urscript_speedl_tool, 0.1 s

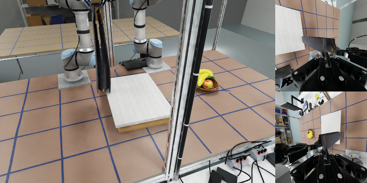R -264 163 1111, 55 82 17, -79 57 -23, 12. L -193 177 1130, -55 82 -16, -79 -57 -23, 11. Camera 815, 0 55 83, 100 0 0

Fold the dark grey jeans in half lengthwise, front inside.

speedl(in_tool([0.000, 0.000, 0.000, 0.00, 0.00, 0.00]), a=5) # right
rq_move(254) # right
speedl(in_tool([0.000, 0.000, 0.000, 0.00, 0.00, 0.00]), a=5) # left
rq_move(255) # left
